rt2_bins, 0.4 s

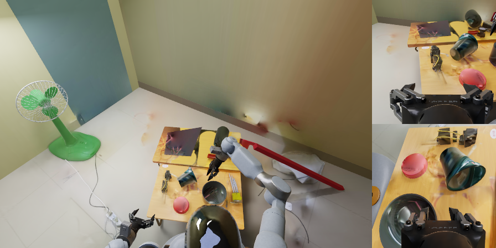R 540 -56 126, -24 40 -88, 97 9 -23, 44. L 300 313 161, 79 -24 -57, -28 -96 2, 102. Camera -128 44 1321, 70 3 -72, 2 -100 -3

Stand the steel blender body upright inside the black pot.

0 137 145 129 155 181 62 143 128 128 128 128 128 128 0
